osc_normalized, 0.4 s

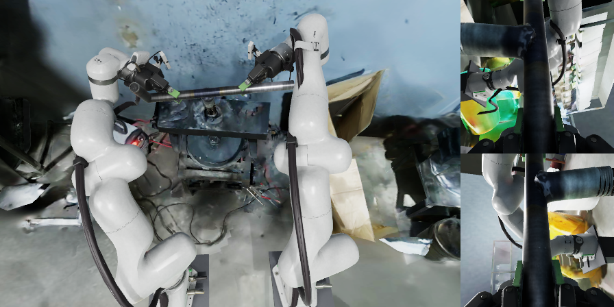R 558 -41 935, -60 77 -19, 24 -5 -97, 33. L 546 196 919, -58 -81 -5, -18 7 98, 33. Camera -99 42 1668, 48 -3 -88, -4 -100 1

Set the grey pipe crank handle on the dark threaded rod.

[0.041, -0.006, -0.144, -0.005, 0.081, -0.002, 0.99, 0.044, -0.004, -0.147, -0.006, 0.075, -0.003, 1.00]
